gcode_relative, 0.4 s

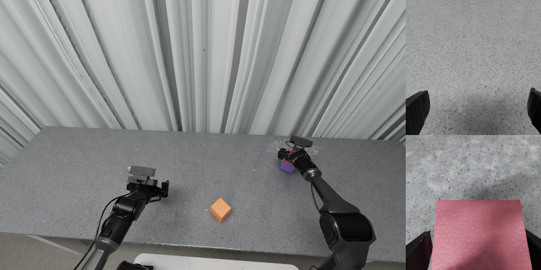R 490 -360 88, 59 -32 -74, -44 -90 4, 79. L 284 274 160, 76 -10 -64, -11 -99 1, 98. Camera -52 62 780, 70 4 -71, 5 -100 0

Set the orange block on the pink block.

T1 G91 G1 X-23.0 Y10.2 Z7.1 A0.0 B-0.1 C-0.3 S99.7
T2 G91 G1 X0.0 Y0.0 Z0.0 A0.0 B0.0 C0.0 S99.8
